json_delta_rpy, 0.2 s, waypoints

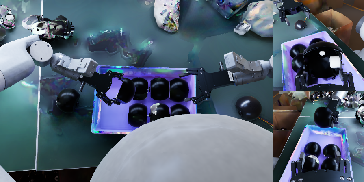R 311 -117 201, -10 95 -31, 99 11 2, 70. L 320 85 159, -36 -84 -40, -91 40 -4, 68. Camera 110 44 899, 27 -1 -96, -5 -100 0

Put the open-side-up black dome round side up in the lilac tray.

{"right": {"position": {"x": -3.3, "y": 19.8, "z": -0.2}, "rotation": {"roll": 6.0, "pitch": 1.1, "yaw": -5.4}, "grip": 1.00}, "left": {"position": {"x": -2.1, "y": -43.2, "z": 5.4}, "rotation": {"roll": -7.3, "pitch": 4.4, "yaw": 9.5}, "grip": 0.38}}
